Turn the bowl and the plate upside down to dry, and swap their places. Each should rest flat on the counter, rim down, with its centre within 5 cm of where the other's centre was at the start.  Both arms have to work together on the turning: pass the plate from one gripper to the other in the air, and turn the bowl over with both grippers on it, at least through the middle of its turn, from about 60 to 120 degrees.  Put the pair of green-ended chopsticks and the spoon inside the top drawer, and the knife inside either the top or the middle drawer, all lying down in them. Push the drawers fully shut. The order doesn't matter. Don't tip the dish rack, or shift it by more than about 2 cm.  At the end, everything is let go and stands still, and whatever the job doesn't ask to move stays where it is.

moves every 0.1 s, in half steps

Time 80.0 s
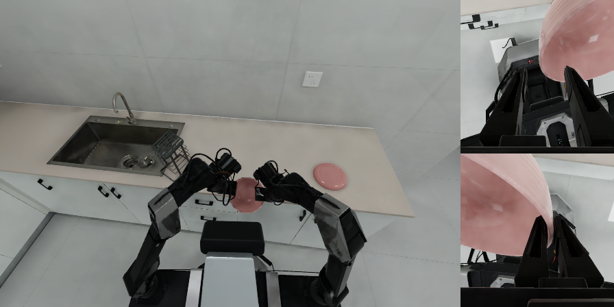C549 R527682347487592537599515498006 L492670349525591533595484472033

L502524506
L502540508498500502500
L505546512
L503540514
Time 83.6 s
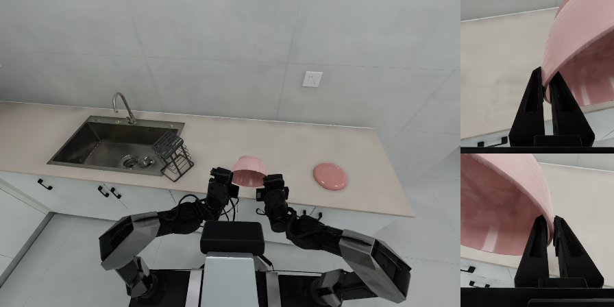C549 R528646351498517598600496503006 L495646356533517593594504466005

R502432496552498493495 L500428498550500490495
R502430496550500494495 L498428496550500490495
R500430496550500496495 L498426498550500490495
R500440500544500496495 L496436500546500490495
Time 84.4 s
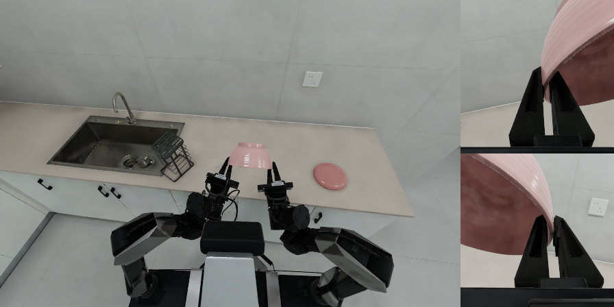C549 R528624349497465594599488499006 L495624355533466588594514469005

R500496502 L496494504
L498498502
hold
L498498502
L498498502
L498498502
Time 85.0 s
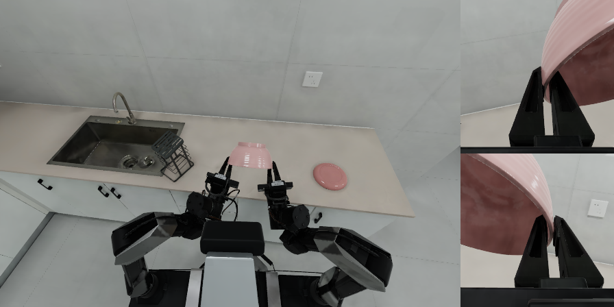C549 R528624350496465594599488499006 L495623355533465588594514469005

L498496502
L498498500
hold
R500500500500500500540
R500500498500500500540
R499508484494500500540
R499514472488500501540
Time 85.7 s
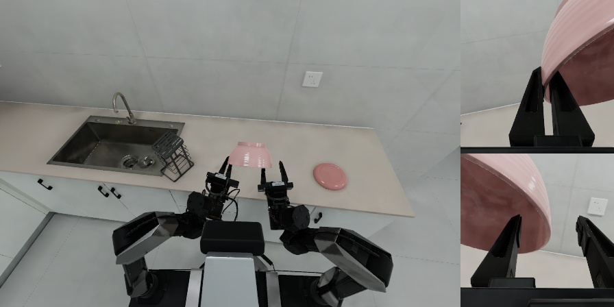C549 R528624349497466594599489499048 L495624356533465588594513470005

R494512456483494489540
R491506448481488477531
R489488471486476461514
R486472497495466446500
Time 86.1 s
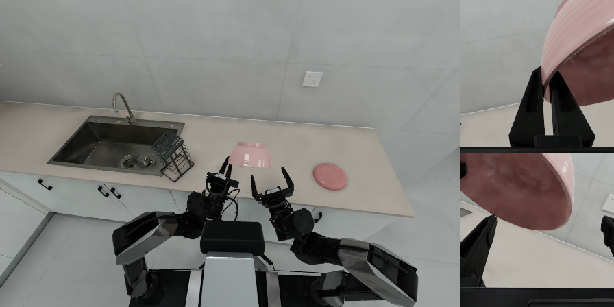C549 R523627342482479596595472512092 L495624356533465588594513470005

R500476500495464444500 L504498502504506506495
R512488493491464446500 L508498504509512512495
R526500467486460451500 L508500504517522521495
R538508450482458455500 L510504503521530529495
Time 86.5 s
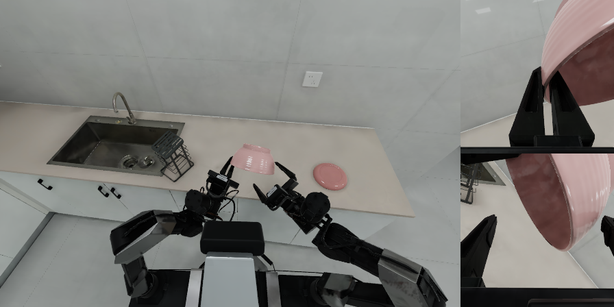C549 R522628338444504583564438546092 L498624355549462579587526459005

R545510432480460467500 L506512500522534531495
R546510426481466477500 L502518496522534531495
R535508442487478485500 L496518492517528525495
R524502465492490492500 L492520492513522519495
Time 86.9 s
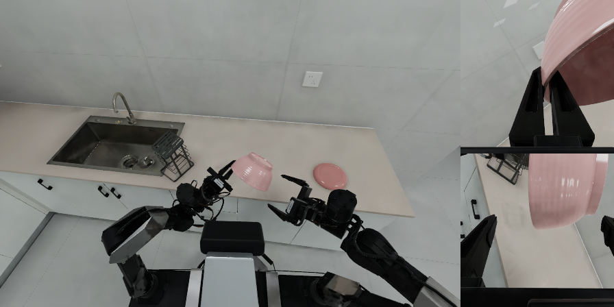C549 R528630326429523567541437565092 L500628353573465559568549445005

R511500483 L494514492511516513495
R508502496 L494508496506508508495
L496500498
L496496500
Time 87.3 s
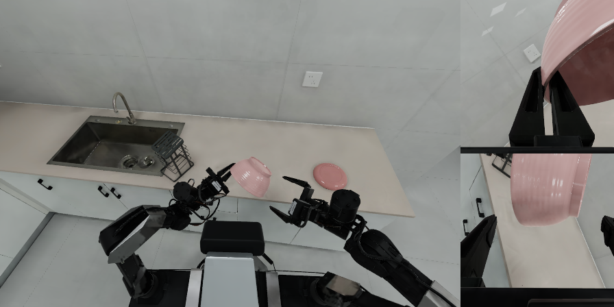C549 R529630325429524566540437567092 L500630352578467553562554443005

L496496500
hold
hold
hold
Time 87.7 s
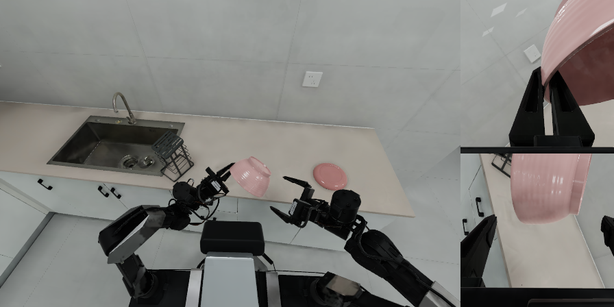C549 R529630325429524566540437566092 L499629352578467553562554443005

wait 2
R492502506
R485502513
R471506525500500498500
R462512534
R460516532
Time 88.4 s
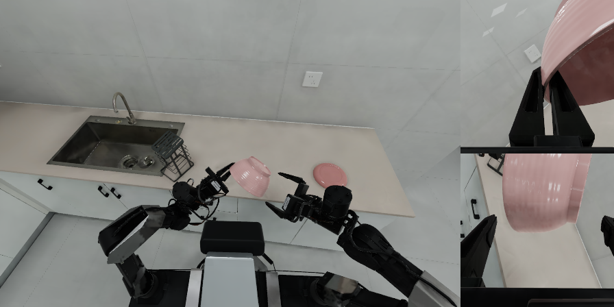C549 R525631329430524567541436565092 L499629352578467553562554443005

R463516528
R471512521
R477512519
R483508513
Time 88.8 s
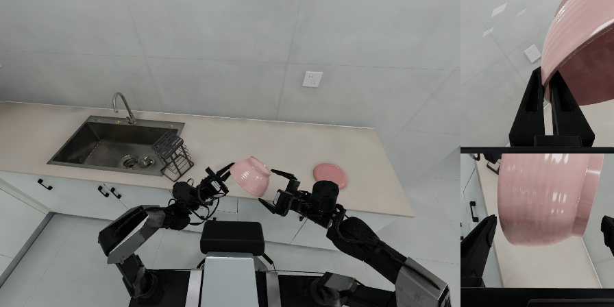C549 R521632333430524567540436566092 L499629352578467553562554443005

R486506509
R490504504
R494502502
R496502502
